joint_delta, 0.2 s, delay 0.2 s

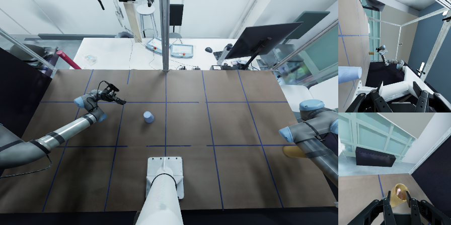R joints 74 -107 99 -117 99 103, 216 -979 188, -58 -58 -57, -81 40 42, 47. L joints -50 -116 -53 -103 -241 29, 508 293 244, -34 -87 35, 12 33 94, 87. Camera 191 -23 818, 35 -2 -94, -2 -100 1

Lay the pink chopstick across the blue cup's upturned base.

R506492481520505504453 L500500500500500500499
